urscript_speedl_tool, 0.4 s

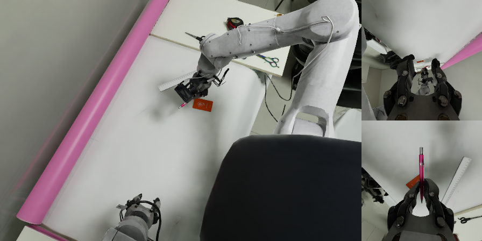R 53 821 447, -27 94 -19, -61 -2 79, 9. L -108 753 34, 6 88 47, -89 -16 42, 40. Camera 917, 0 92 38, 100 0 0

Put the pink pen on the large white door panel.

speedl(in_tool([-0.041, 0.004, -0.014, -0.05, -0.03, 0.12]), a=5) # right
rq_move(255) # right
speedl(in_tool([0.000, 0.000, 0.000, 0.00, 0.00, 0.00]), a=5) # left
rq_move(170) # left
